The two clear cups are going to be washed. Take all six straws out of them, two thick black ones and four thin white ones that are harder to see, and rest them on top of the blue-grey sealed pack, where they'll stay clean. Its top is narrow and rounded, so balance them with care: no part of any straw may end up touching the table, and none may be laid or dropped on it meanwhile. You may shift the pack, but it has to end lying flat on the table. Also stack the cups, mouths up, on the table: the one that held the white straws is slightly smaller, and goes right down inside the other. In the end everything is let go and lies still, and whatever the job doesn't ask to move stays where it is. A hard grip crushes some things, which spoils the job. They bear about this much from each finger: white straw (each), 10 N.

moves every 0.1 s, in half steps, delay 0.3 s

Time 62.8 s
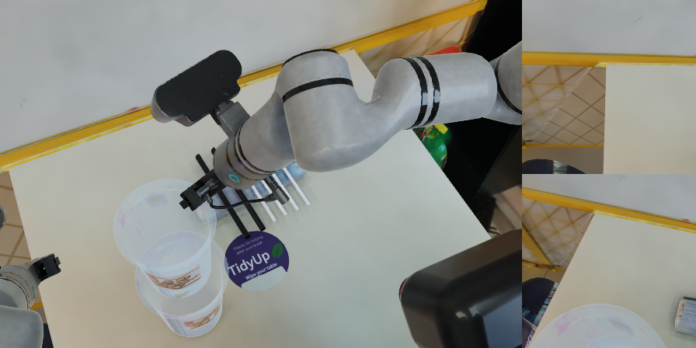C558 R474659342461588526568509572001e555594336 L417676323474582551589500545019e444585234

hold
R499512502
R500526504
R503552503
R503568503
R504560500
R503558499
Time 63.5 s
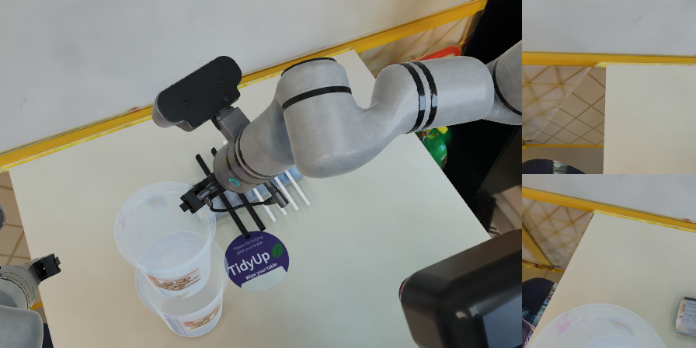C558 R473662343460588527568509572001e555596337 L417676323474582551589500545019e444585234

R500566500
R503568499
R501564498
R501558498
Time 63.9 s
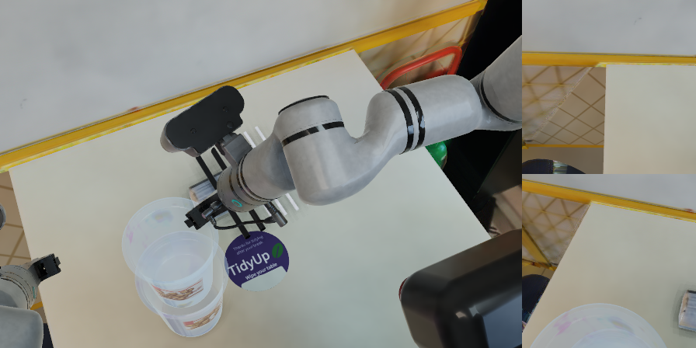C558 R473674343460588527568509572001e555602339 L417676323474582551589500545019e444585234

R502552496
R501540498
R501532498
R500526500
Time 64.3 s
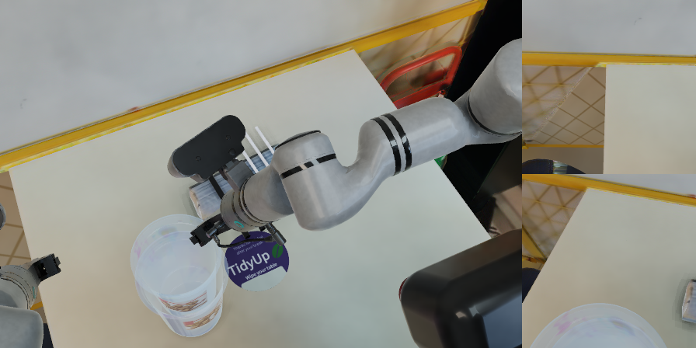C558 R474687343461588527568509572001e555608341 L417676323474582551589500545019e444585234

R501522498
R502518501
R502518501
R501516498
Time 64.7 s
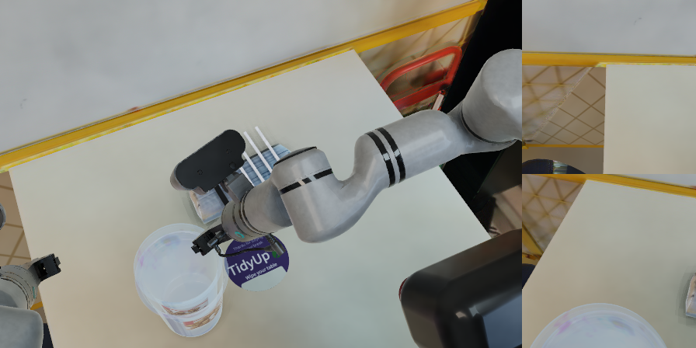C558 R473693343461588526568509573001e554612341 L417676323474582551589500545019e444585234

R501514498
R500514500
R502508501
R502504501
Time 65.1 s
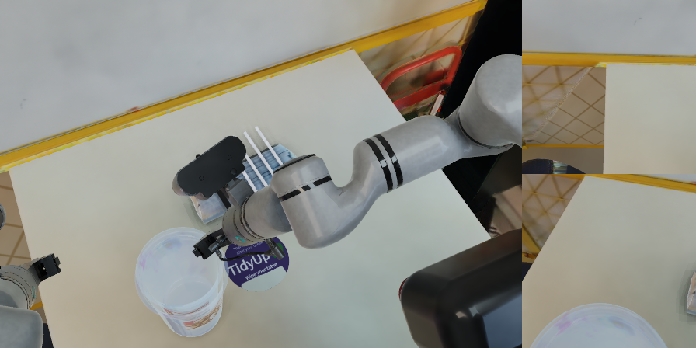C558 R474696343461588526568509573001e554614341 L417676323474582551589500545019e444585234

hold
hold
R499500502500500500514
R499500502500500500514
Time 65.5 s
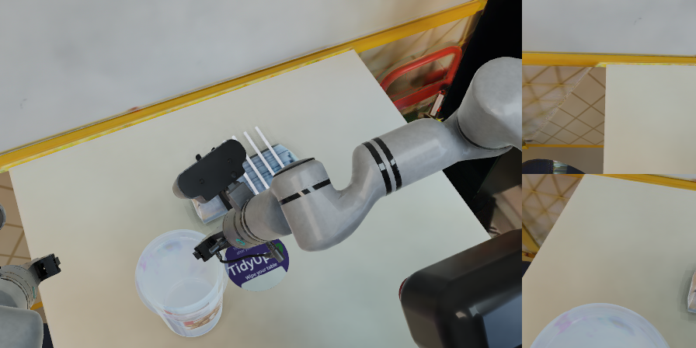C558 R474697343461588526568509573001e554615341 L417676323474582551589500545019e444585234

R502500501500500500511
hold
hold
hold
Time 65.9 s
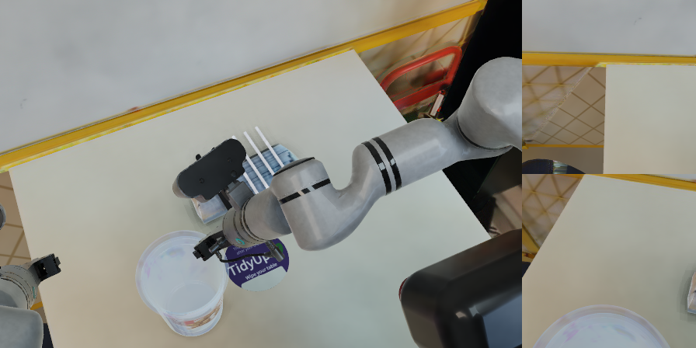C558 R474697343461588526568509573013e554615341 L417676323474582551589500545019e444585234

hold
R500488500
R500478500
R501450498
R503432497
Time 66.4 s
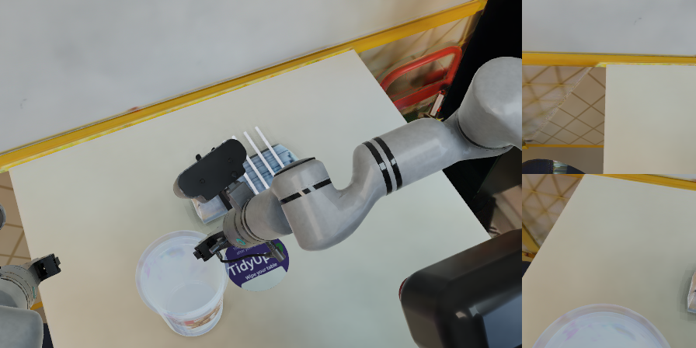C558 R474697343460588526568509573014e554615341 L417676323474582551589500545019e444585234

R505422498
R511424496
R509442495
R506462496
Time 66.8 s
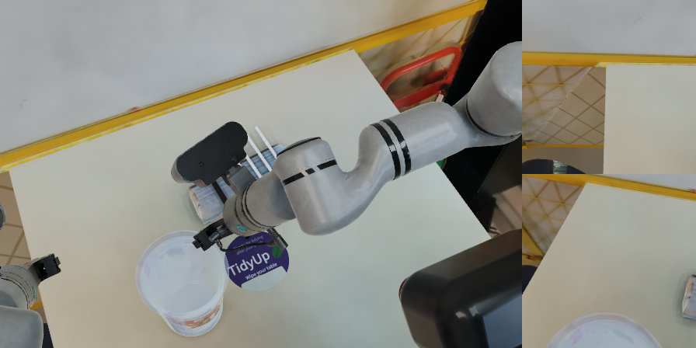C558 R475687343461588526568509572014e555609341 L417676323474582551589500545019e444585234

R504482495
R501492498
hold
R500500496
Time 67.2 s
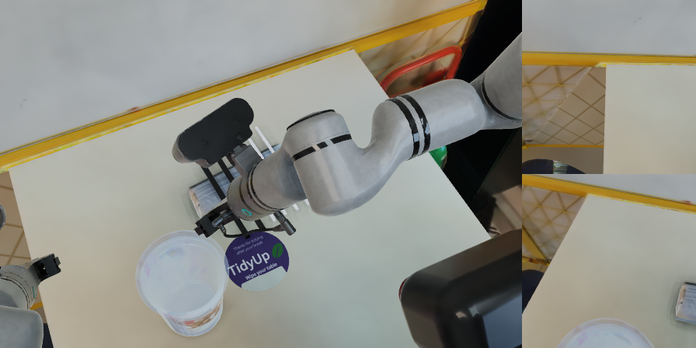C558 R476677343461588527569509572014e557603341 L417676323474582551589500545019e444585234

R500500496
R500500496
hold
hold
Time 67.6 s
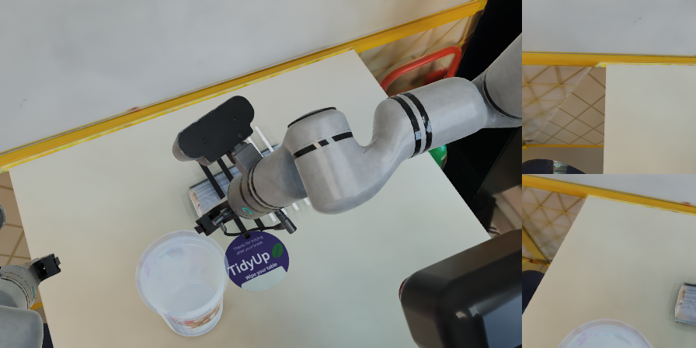C558 R476676343461588527568509572014e557603342 L417676323474582551589500545019e444585234

hold
hold
hold
hold
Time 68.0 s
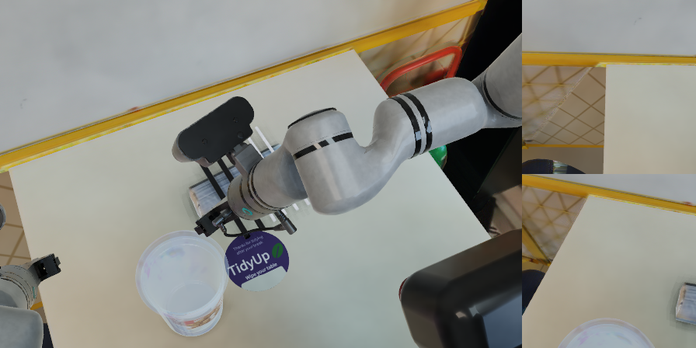C558 R476676343461588527568509573014e557603341 L417676323474582551589500545019e444585234

hold
hold
hold
hold
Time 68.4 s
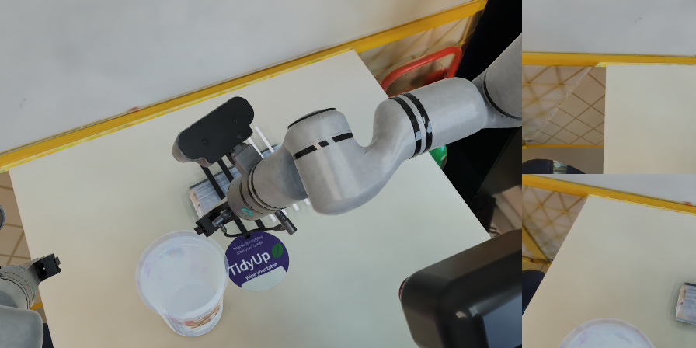C558 R476676343461588526568509573014e557603341 L417676323474582551589500545019e444585234

hold
hold
hold
